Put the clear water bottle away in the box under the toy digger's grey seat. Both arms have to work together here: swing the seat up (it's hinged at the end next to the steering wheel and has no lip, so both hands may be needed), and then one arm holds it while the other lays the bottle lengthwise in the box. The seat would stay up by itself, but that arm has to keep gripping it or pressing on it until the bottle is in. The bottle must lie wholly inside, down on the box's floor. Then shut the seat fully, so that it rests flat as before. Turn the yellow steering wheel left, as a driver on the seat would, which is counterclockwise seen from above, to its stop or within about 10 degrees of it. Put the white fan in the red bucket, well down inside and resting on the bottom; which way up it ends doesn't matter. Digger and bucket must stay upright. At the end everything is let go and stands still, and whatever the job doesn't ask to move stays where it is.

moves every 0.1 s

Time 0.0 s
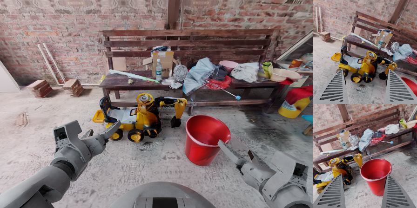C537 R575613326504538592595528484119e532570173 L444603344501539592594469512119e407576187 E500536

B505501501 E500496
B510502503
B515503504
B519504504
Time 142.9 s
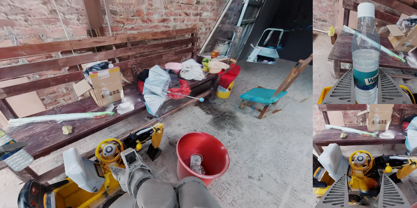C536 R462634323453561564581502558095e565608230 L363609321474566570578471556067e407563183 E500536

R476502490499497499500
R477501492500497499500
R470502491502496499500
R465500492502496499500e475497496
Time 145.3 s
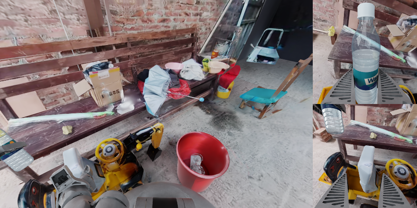C536 R415638309445563555568496573095e534601231 L363609321474566570578471556067e407563183 E500536

R495497501
R496497501
R498497501
R499498501
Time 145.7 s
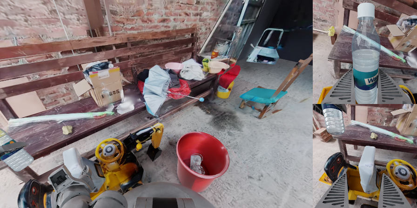C536 R414638308445563555568496573095e533601231 L363609321474566570578471556067e407563183 E500536

R499498501
R499498501
R499498501
R499498501
R499498501
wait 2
R497503504501500500507 L501504500
R494507508500500500507 L501508500
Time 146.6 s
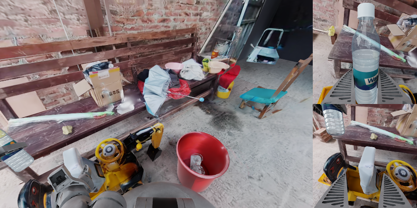C536 R413639309445562556568495573099e533601232 L363610320474566570578471556067e407564183 E500536

R493508510 L501510501
R493507512 L502510502
R493507513 L502509502
R494507513500501501500 L502509501
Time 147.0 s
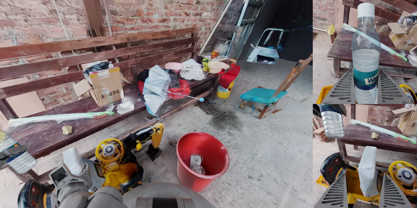C536 R410642313445562555568495573101e531600235 L364614321474566570578471556067e408566183 E500536

R496504510 L501506501
R496505510 L502508501
R494507511 L502512502
R494508512 L503514502
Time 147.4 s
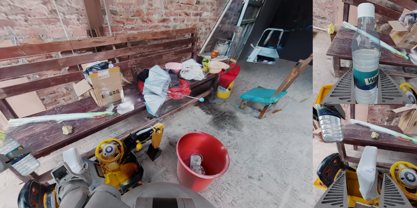C536 R408645315444562555568496573101e530599237 L365619321474567570578472556067e410568183 E500536

R493507512 L502513502
R495505510e498498513 L502509502
R495504509e498499514 L501509502
R494506508 L501510502
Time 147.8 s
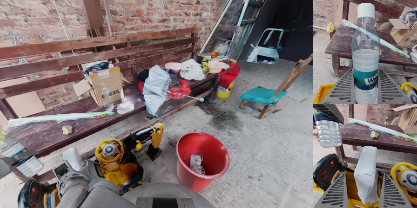C536 R406648319445562556569495573101e529598241 L365623321474566570578472556067e412570183 E500536

R494506507 L501510501
R493505504 L501510501
R494504504 L501509501
R495504504 L500508501
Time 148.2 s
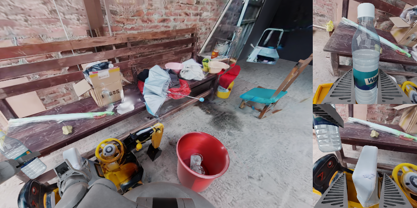C536 R403651321445562556568495573101e528597244 L366627322474566570578471556067e413572184 E500536

R496503503 L499506500
R498501502e501499509 L500506500
Re502500509 L500506501
R501500503 L500506501
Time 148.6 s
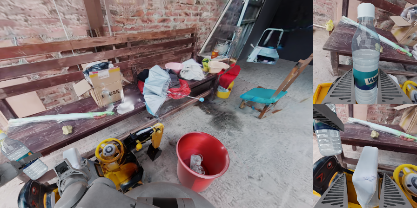C536 R402651322445562556568495573101e527597246 L366629322474566570578471556067e414572184 E500536

L500506501
L500505501
L500505500
L500505500
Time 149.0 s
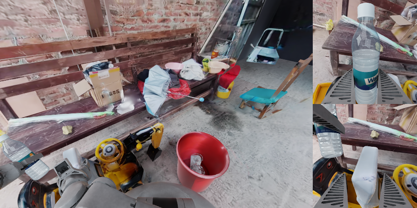C536 R402651322445562556568495573101e528597246 L367631322474566570578471556067e415573184 E500536

L500505500
Re502500507 L500505500
Re503500508 L500505500
R501499503 L500505500
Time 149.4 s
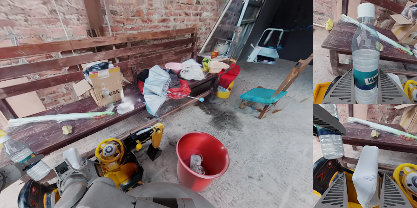C536 R403651322445562556568496573101e528597248 L367633322474566570578471556067e415573184 E500536

L499505500
L499506500
L500505500
L500502500
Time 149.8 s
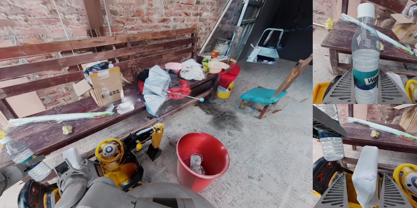C536 R403651322445562556568496573101e528597248 L367635322474566570578471556067e415574184 E500536

hold
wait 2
R500499500500500500495
R500499500500500500495
R500499500500500500494
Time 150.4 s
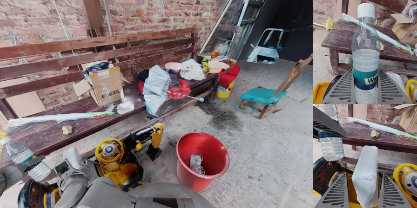C536 R403651322445562556568496573096e528597248 L367635322474566570578471556067e415574184 E500536

R500499500500500500494
R500499500500500500494
R500500500500500500494
R500500500500500500494
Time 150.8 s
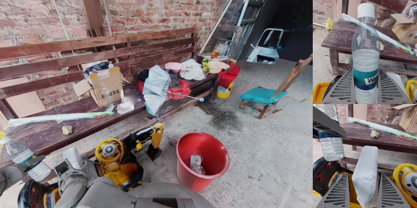C536 R403651322445562556568496573086e528597248 L367635322474566570578471556067e415574184 E500536

R500500500500500500494
R500500500500500500494
R500500501500500500494
R500500501500500500494
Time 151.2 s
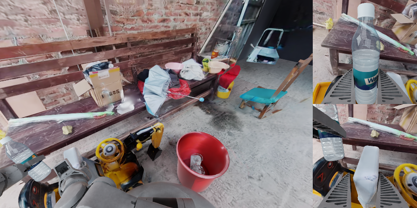C536 R403651322445562556568496573077e528597248 L367635322474566570578471556067e415574184 E500536

R500500501500500500494
R500500501500500500494
R500500501500500500495
R500500501500500500495
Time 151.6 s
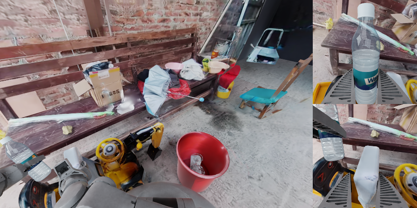C536 R402651322445562556568496573075e528597248 L367635322474566570578471556067e415574184 E500536

R500500500500500500507
hold
hold
hold
L501506501
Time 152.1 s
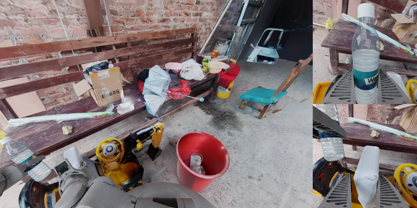C536 R402651322445562556568496573075e528597248 L367635322474566570578471556067e416574184 E500536

L502512502
L502513501
L502513501
L502514501
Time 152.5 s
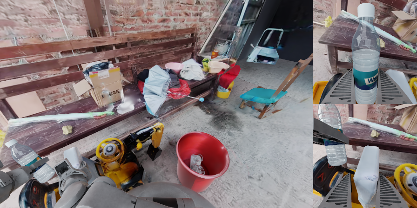C536 R402651322445562556568496573075e528597248 L368641323474566570578471556067e416575184 E500536

L502513501
L502513502
L501509502
L501509501
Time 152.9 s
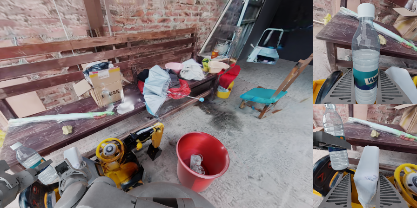C536 R402651322445562556568496573075e528597248 L369646324474566570578471556067e417577185 E500536

L501511501
L502513502
L502513502
L502513502
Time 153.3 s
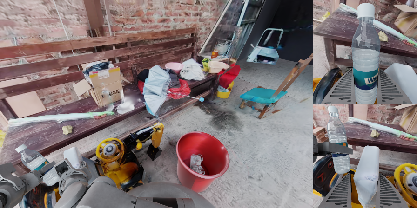C536 R402651322445562556568496573075e528597248 L370652324474566570578471556067e418578186 E500536

L501513502
L501513502
L501509501
L501509501
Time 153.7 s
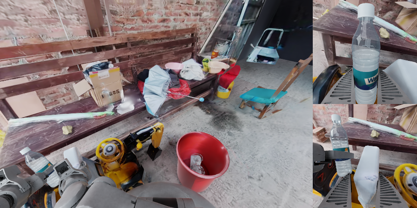C536 R402651322445562556568496573075e528597248 L371657325474566570578471556067e418579187 E500536

L502512502
L502513502
L501513502
L502513502
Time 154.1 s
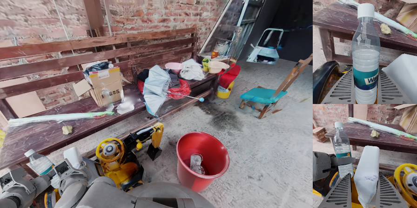C536 R402651322445562556568496573075e528597248 L372663325474566570578471556067e419581188 E500536

L502513502500500499490
L501513502
L500509502
L501508502
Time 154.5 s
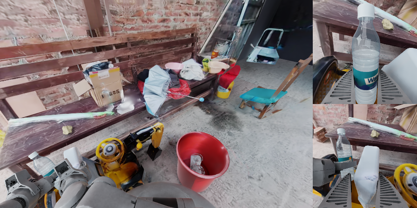C536 R402651322445562556568496573075e528597248 L373668326475567570577471556067e419582190 E500536

L502511502
L502513502
L501513502
L501513502
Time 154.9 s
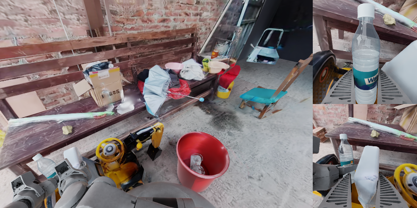C536 R402651322445562556568496573075e528597248 L374673327475567570578471556067e419584191 E500536

L502513502
L502513502
L501509502
L501508502501500500490
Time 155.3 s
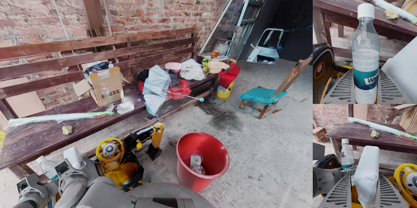C536 R402651322445562556568496573075e528597248 L375678327475567570578471556067e420586193 E500536

L502511502502500499490
L503513502502499499490
L503513502502498499490
L503513502503499499490
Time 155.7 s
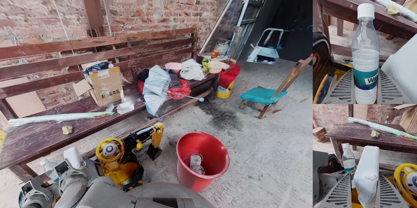C536 R402651322445562556568496573075e528597248 L377684328475565572577468556067e421588195 E500536

L502512502502499499490
L502512502502498499490
L503511503504498499490
L503513502504497498490
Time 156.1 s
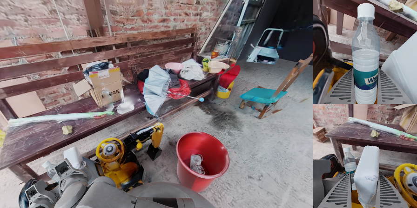C536 R402651322445562556568496573075e528597248 L378689329474562574575464556066e424590197 E500536

L503513502504497498490
L503511503504498499490
L503511503503497499490
L503512504503496498490
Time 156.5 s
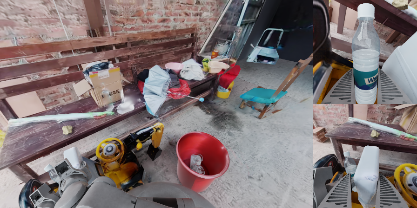C536 R402651322445562556568496573075e528597248 L379694329473560576572460557066e427593199 E500536

L504512505503496498490
L504512504503496498490
L503507503502498499490
L503508502501497497490
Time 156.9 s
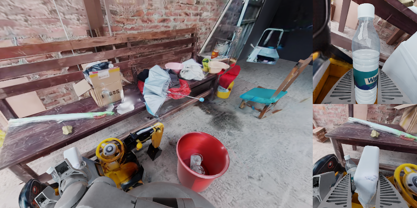C536 R402651322445562556568496573075e528597248 L381699330471558576568457559066e430596202 E500536

L505510502500495495490
L506512501500494493490
L506511501500495494490
L505512500499494494490
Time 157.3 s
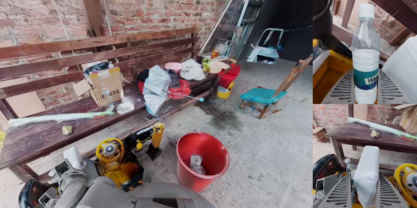C536 R402651322445562556568496573075e528597248 L383703331470561574560452564066e432598205 E500536

L506513499499493492490
L507513499499494491490
L506510499499496494490
L506509500499495494490
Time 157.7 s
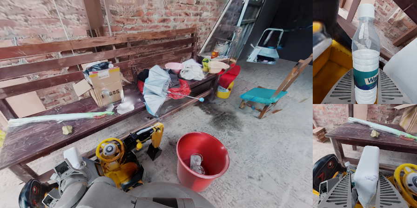C536 R402651322445562556568496573075e528597248 L385708331471565571550448569066e435600207 E500536

L506512499498494492490
L508513499498494491490
L505508500499496494490
L506509500499496494490
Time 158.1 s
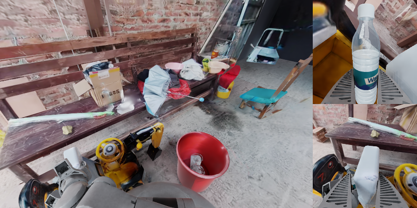C536 R402651322445562556568496573075e528597248 L388712330472569567540445573066e436601209 E500536

L506512498498494492490
L508513499498494491490
L506507501499497494490
L506508500499497494490
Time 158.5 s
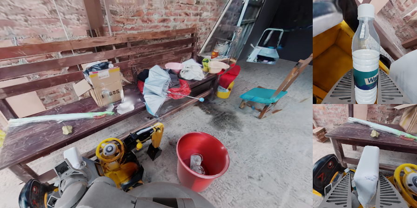C536 R402651322445562556568496573075e528597248 L390716330475573563530443577066e437602212 E500536

L506512499498495491490
L507513499497494490490
L507512501497495491490
L506512501497495491490
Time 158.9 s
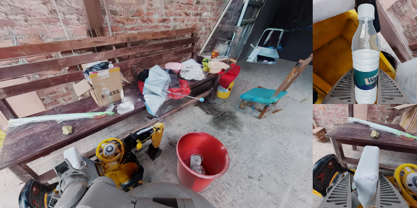C536 R402651322445562556568496573075e528597248 L392721329479579558516444581066e437603215 E500536

L506512501496495491490
L504506502498498494490
L503505503498498495490e491500507
L501507501497497494490
